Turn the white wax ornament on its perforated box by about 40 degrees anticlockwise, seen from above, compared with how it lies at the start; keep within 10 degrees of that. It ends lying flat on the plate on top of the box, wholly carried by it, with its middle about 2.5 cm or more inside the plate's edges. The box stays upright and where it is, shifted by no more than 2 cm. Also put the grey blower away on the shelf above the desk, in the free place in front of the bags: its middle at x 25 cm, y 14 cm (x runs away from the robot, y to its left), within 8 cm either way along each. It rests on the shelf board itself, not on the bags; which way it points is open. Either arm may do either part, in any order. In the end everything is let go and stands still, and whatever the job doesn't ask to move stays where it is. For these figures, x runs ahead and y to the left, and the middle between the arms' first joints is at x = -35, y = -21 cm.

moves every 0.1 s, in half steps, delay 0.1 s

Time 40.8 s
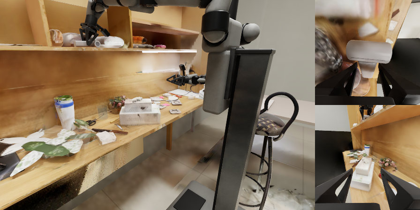C519 R520547519406500467467499594073e638504521 L403491474470594485568510427055e492448426

hold
hold
L510466506501500510500
L520434509503500518500
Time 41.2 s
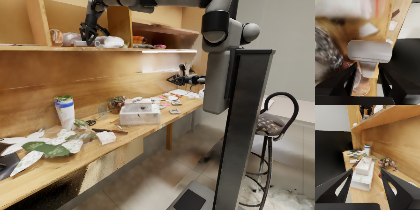C519 R520547519406500467467499594073e638504521 L403491474470594485568510427055e492447425

L545410503508502521500
L557404478508500521500
L545442464505498512500
L524470470502496504500
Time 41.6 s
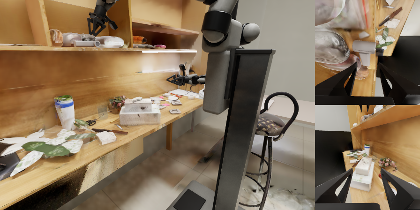C519 R520547519406500467467499594073e638504521 L413477475458590489564520426055e496439414

L514490480
L515500486
L516500489e517484491
L513494487e518482492
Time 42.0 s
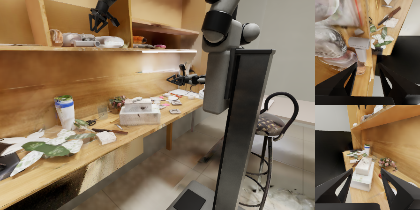C519 R520547519406500467467499594073e638504521 L417475472458590488565520426055e499436409

L510488492
L512490495
L512496495
L502500492
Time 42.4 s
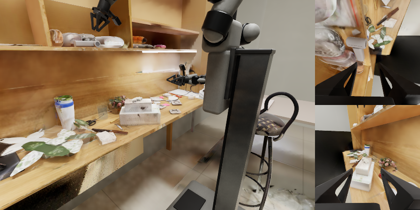C519 R520547519406500467467499594073e638504521 L419474470458590488564521426055e501433407

L499498495
hold
hold
hold
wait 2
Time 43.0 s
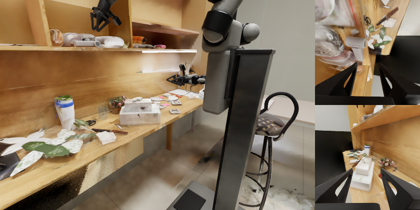C519 R520547519406500467467499594073e638504521 L419474470458590488565521427055e501433407

hold
hold
hold
hold
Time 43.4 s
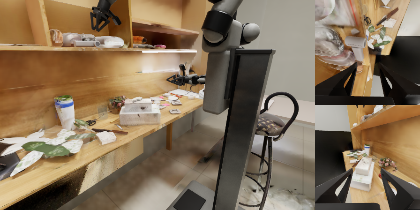C519 R520547519406500467467499594073e638504521 L419474470458590488565521427055e501433406

hold
hold
hold
hold
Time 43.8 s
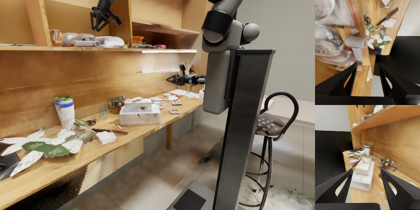C519 R520547519406500467467499594073e638504521 L419474470458590488565521427055e501433406

done
